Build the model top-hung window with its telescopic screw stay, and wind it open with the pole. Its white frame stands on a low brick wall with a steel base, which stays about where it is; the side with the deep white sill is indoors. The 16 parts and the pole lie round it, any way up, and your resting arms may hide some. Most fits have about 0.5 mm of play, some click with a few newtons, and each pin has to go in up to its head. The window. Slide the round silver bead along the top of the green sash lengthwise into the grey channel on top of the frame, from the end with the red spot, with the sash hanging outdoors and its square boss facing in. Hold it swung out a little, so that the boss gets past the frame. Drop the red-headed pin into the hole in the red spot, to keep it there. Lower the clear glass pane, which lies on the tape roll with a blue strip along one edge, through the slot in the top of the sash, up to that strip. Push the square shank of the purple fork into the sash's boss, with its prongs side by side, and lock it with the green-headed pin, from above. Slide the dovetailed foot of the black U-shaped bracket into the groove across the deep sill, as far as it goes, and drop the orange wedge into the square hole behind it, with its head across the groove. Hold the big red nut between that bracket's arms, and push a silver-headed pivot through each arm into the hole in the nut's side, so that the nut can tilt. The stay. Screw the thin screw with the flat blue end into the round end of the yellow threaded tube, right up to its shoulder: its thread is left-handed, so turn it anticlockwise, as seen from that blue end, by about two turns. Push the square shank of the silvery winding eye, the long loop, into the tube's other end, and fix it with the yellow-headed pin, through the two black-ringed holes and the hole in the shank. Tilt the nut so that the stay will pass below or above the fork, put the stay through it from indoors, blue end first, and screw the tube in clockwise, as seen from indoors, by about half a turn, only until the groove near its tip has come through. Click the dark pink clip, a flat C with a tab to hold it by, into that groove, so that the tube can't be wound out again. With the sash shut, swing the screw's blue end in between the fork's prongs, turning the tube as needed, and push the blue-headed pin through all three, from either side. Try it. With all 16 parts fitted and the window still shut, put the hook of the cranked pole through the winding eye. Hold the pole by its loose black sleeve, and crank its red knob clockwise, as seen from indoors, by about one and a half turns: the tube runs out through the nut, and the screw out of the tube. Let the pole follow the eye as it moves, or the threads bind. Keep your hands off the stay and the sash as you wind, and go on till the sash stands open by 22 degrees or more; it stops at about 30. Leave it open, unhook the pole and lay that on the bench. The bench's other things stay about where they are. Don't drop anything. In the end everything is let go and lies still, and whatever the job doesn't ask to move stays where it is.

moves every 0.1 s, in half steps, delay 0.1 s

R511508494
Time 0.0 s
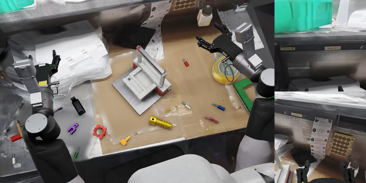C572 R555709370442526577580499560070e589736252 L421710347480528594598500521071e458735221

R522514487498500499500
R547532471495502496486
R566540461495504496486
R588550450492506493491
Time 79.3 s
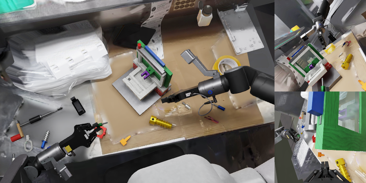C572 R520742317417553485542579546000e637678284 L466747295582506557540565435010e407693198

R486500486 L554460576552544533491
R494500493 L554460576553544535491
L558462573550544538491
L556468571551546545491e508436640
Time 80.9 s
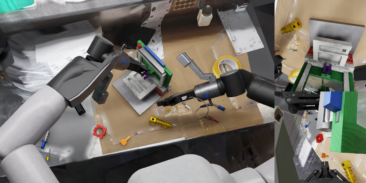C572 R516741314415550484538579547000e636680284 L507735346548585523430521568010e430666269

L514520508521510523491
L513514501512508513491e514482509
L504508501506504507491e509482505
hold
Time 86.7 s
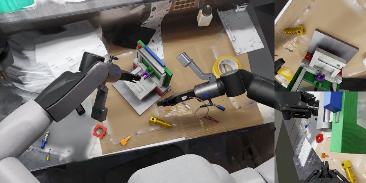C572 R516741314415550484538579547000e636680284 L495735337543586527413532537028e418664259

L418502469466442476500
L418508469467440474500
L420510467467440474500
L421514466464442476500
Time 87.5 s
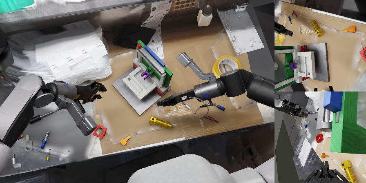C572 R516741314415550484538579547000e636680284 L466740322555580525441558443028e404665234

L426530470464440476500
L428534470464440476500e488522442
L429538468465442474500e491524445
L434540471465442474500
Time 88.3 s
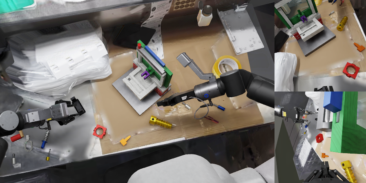C572 R516741314415550484538579547000e636680284 L441756311561572535529521406028e400671216

L473546492475458482500
L486536497483472487500
L494528498488482493500
L499512504493492495500
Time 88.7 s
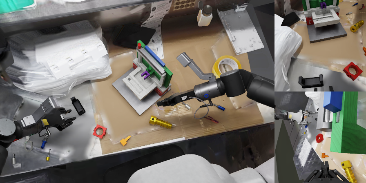C572 R516741314415550484538579547000e636680284 L437764308559571539553502415028e401673214

L499502504
L499498504
L500496504
L500496504
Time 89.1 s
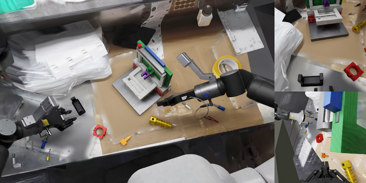C572 R516741314415550484538579547000e636680284 L437766308559571538555499416028e401674215

L500496504
L500496504
L500496504
L499496504
L499496504
L499496502
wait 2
L500500504
L504504506
L513514511
L518522513
L520524514500500500500
L517524511
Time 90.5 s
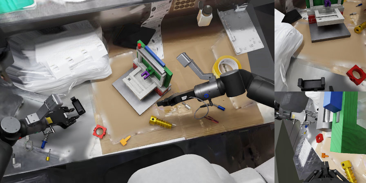C572 R516741314415550484538579547000e636680284 L439768311559571539555500417028e401675218

L512518507
L511516504
L509514505
L509514505
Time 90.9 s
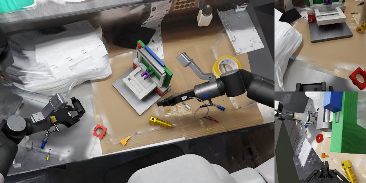C572 R516741314415550484538579547000e636680284 L442771313559571539555500417028e402677221

L506508502
L506508502
L507510503
L507512503
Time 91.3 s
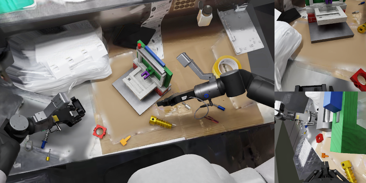C572 R516741314415550484538579547000e636680284 L443772314559571539555500417028e402677222

L506508502
L502506501500498500473
L500504500500498500473
L501502498499500502484
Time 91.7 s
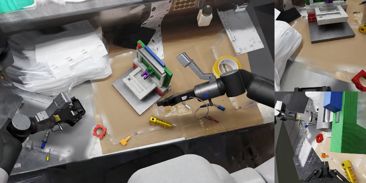C572 R516741314415550484538579547000e636680284 L444774314559570539555500417013e402678223

L501502498499500502492
L501502498500500500491
L499502497500500500491
hold
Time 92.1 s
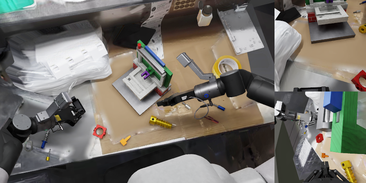C572 R516741314415550484538579547000e636680284 L444774314559571539556500417010e402678223

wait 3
R506506507509498499500 L499498497
R511510515520496497500 L499494497
R522518526539492493500 L500484500
R527522530552490492500 L501474503
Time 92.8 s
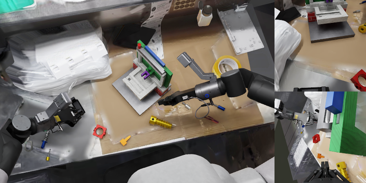C572 R518743316416554488538572557000e637679283 L444773314559571539556499417010e402678222

R532524529562488489500 L503464497507496498491
R532524527569486488500 L505458491513492499491
R530524527571486489500 L512436492518490503491
R529524524569488488500 L520412499522488504491
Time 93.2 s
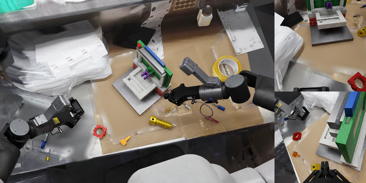C572 R524748324421561509536534587000e639674281 L444767312557569545559504419010e401675216

R528526521569488488500 L542398525524494509491
R527524519569486488500 L560400544523500513491
R528526517567486487500 L583412564524506511491
R529526520564488488500 L591430571524510509491
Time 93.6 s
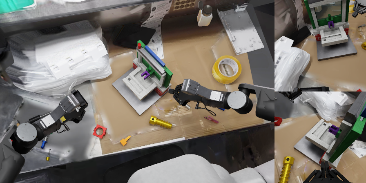C572 R529751330424556533527481594000e641672279 L452750318549565557562520424010e400671210

R530528522564488488500 L601450577523512507491e506528569
R528530521563488488500 L601462582523510502491e513536578
R529532524564488488500 L603486578520508499491
R530532527564488488500 L598502578517506500491
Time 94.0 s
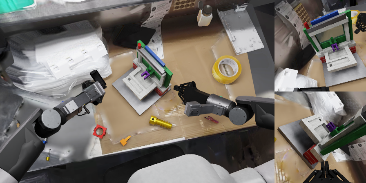C572 R534755336424541551515435575000e640675279 L471741333550558564556535425010e402675223

R531534525555490491500 L586520567508504501491
R529530524546492492500 L570532557
R524524520533494493500 L545542545489498500491
R519520518521498495500e495530492 L531548537479494498491
